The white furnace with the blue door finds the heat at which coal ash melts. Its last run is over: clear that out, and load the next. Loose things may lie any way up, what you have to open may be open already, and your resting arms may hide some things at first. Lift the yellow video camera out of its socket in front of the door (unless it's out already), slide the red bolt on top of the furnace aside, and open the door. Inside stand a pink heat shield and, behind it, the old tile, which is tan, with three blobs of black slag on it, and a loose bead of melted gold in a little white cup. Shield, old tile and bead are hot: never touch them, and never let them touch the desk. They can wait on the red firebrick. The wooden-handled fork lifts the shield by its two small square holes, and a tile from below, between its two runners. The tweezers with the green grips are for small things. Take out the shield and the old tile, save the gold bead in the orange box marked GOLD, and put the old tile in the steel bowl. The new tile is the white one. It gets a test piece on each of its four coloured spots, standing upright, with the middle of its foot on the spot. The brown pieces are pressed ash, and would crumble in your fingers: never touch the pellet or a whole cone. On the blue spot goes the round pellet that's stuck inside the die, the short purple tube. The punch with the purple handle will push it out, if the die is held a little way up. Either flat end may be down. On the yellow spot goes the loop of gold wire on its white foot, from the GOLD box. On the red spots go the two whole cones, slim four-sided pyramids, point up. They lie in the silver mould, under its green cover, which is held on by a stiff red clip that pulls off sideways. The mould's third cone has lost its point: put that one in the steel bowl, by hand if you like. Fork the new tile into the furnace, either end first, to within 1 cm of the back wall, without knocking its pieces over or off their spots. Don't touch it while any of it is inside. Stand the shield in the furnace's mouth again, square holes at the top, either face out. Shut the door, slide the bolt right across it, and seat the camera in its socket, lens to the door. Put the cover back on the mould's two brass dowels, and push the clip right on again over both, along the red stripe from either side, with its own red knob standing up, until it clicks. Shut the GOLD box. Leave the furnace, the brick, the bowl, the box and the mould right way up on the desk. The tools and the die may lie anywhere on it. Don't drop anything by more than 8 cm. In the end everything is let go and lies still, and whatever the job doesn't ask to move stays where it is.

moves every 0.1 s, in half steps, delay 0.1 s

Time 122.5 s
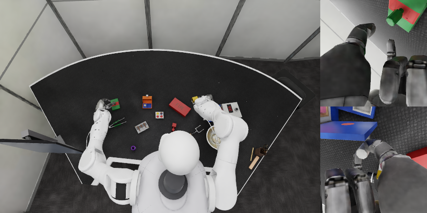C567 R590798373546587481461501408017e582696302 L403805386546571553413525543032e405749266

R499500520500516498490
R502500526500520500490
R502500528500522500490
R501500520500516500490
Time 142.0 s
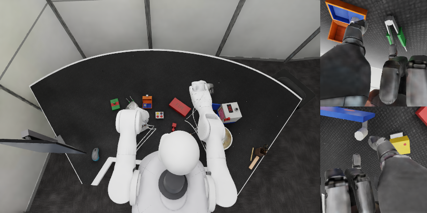C567 R588788389538586466432501426032e566719305 L453811377505596528412491547058e462699310

L495484536507532518500e496504500
L499482536507536520500e494506500
L499482536506540522500e494504500
L499482536506542524500e494506500
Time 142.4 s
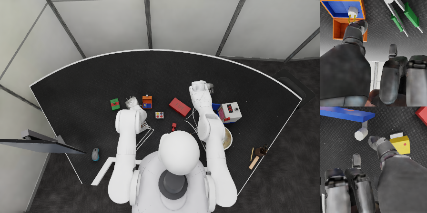C567 R588788389538586466432501426032e566719305 L453807386499595533433475570058e461700310

L502484532506544526500e494506500
L502486528504544528500e494506500
L504488524502546530500e494506500
L503492520502548532500e494506500
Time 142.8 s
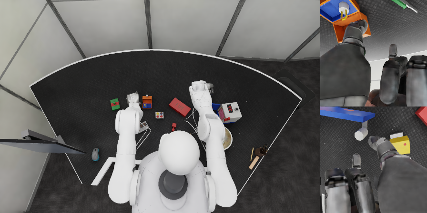C567 R588788389538586466432501426032e566719305 L453804391492593537463463585058e460701310

L501496516500546532500e494508500
L499500510498546532500e494506500
L496502504496546532500e494506500
L494504500496546532500e494506500
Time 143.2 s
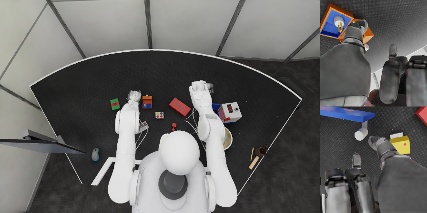C567 R588788389538586466432501426032e566719305 L453804394483590541505459591058e459702310

L492506499496544532500e494506500
L488510495494542532500e494506500
L483510491492538533500e496506500
L481510489492536531500e496504500
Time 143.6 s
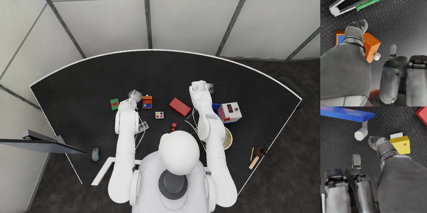C567 R588788389538586466432501426032e566719305 L451805394475586544544469585058e458703310

L479512489494534529500e494506500
L477512490494530527500e494506500
L477508492494526525500e496504500
L479506491494524523500e498502500
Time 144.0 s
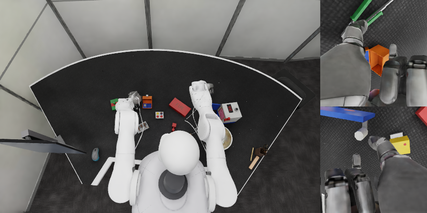C567 R588788389538586466432501426032e566719305 L446807392468582547568485572058e457704310

L481508491493520519500e498502500
L483506493495514514500e498502500
L487504493497510510500e498500500
L492502497498506506500e498500500
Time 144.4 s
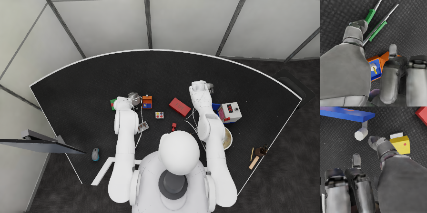C567 R588788389538586466432501426032e566719305 L442808390464580549578498562058e456705310

Le500500500
hold
hold
hold
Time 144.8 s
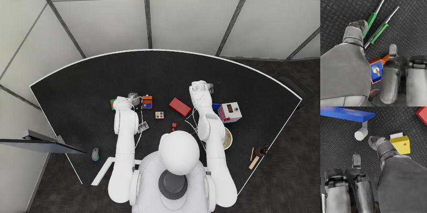C567 R588788389538586466432501426032e566719305 L441808390463579549579500561058e456705310

hold
L500512500500500500489
L500524500500500500489
L498530500500500500495
L498518500e470510498
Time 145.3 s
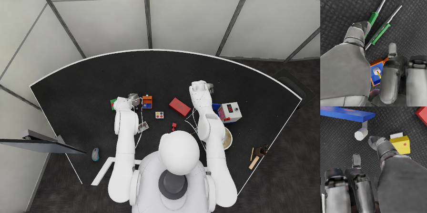C567 R588788389538586466432501426032e566719305 L441812390463579549580500561049e455708310

L500516500e466506498
L496518502
L498526498
L500524498
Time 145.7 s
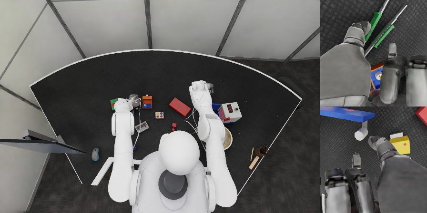C567 R588788389538586466432501426032e566719305 L441816390463579549580499561049e451711310

L500516498
L498514500e480512497
L498516500e478514496
L496516498
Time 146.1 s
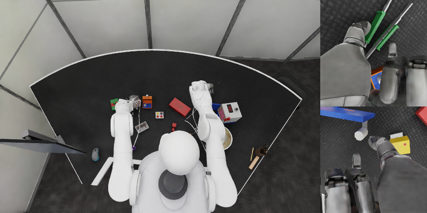C567 R588788389538586466432501426032e566719305 L441819390463579549580499561049e449714310

L500512500498500500491
L498508500498500500491
L498506500
L500506498
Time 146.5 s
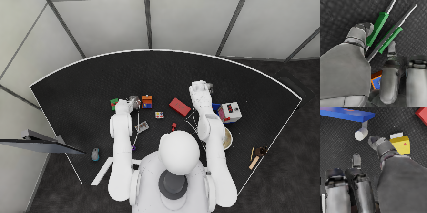C567 R588788389538586466432501426032e566719305 L441822390463579549580500561039e448717310

L500502498500500500489
L500500500500500500489
hold
hold
